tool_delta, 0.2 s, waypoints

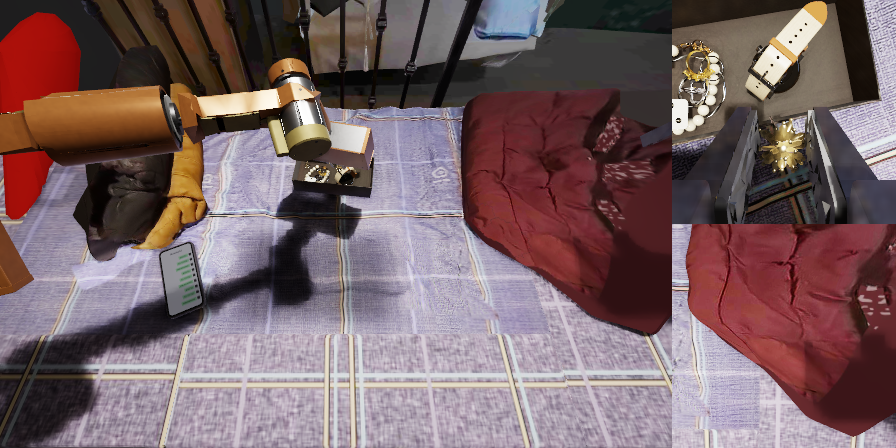R 461 259 258, 0 96 28, 100 -1 2, 84. L 6 454 373, 21 92 34, 94 -10 -31, 15. Camera 586, 0 89 45, 100 0 0

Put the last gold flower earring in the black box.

R501502499 L506494497501501498499
